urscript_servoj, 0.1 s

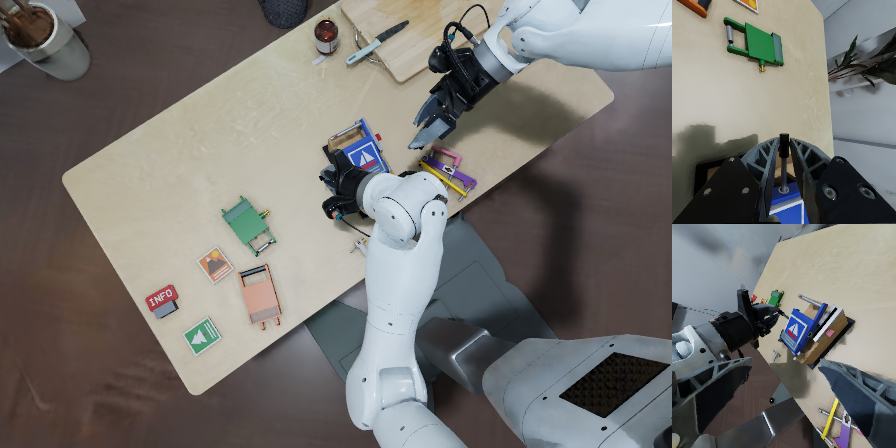R joints 21 -53 -47 -78 119 40 38, 468 -70 208, -3 71 -70, 53 -59 -62, 78. L joints 67 -82 -55 -99 -75 -36 89, 509 106 113, 62 25 -74, 77 -3 64, 11. Camera 304 207 903, 14 -9 -99, -52 -85 0
servoj([0.3683, -0.9260, -0.8237, -1.3607, 2.0765, 0.7019, 0.6641]) # right
rq_move(1) # right
servoj([1.1747, -1.4374, -0.9566, -1.7330, -1.3110, -0.6255, 1.5458]) # left
rq_move(218) # left

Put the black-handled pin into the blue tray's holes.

rq_move(0) # right
servoj([1.2030, -1.5054, -0.9959, -1.7213, -1.2559, -0.5775, 1.5323]) # left
rq_move(255) # left
